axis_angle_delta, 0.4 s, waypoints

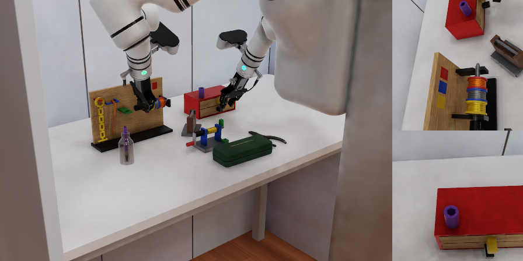R 459 -137 54, 53 -1 -85, -3 -100 -1, 25. L 452 171 123, 49 -34 -81, -87 -9 -49, 26. Camera -631 852 578, 72 -57 -39, -62 -78 0

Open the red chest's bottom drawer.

right position: 0.2 -0.1 0.2; rotation: -0.54 -0.39 0.75 0.4; gripper: 2.4
left position: -2.4 -4.6 -0.5; rotation: -0.19 0.66 0.73 16.7; gripper: 1.6
